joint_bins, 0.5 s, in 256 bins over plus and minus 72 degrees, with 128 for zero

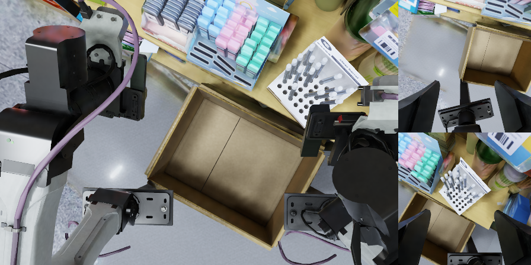R joints 40 48 74 -66 33 23, 194 -172 315, 84 0 -54, 1 -100 2, 87. L joints -9 67 77 -68 5 3, 241 180 242, 49 -16 -86, -23 -97 5, 76. Camera 144 -12 872, 3 9 -100, 2 -100 -9

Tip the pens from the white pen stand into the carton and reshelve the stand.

128 128 128 128 128 128 255 99 110 95 158 118 115 200
